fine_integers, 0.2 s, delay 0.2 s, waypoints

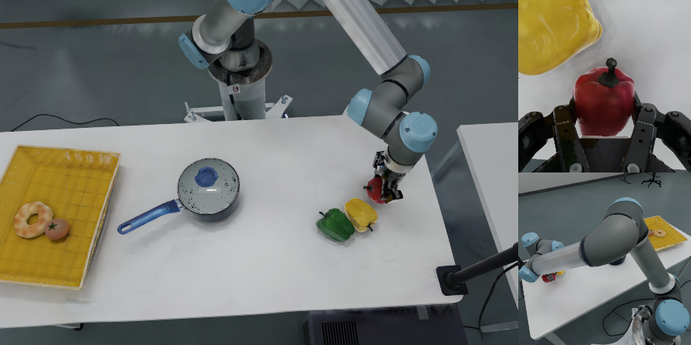R 301 627 60, 0 0 -100, -80 -60 0, 58. Camera 833 543 1022, -39 -22 -89, -46 89 -2
30149,62659,5975,-28053,14120,5,5773

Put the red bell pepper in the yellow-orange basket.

30100,62731,9443,-28007,14094,13,1785
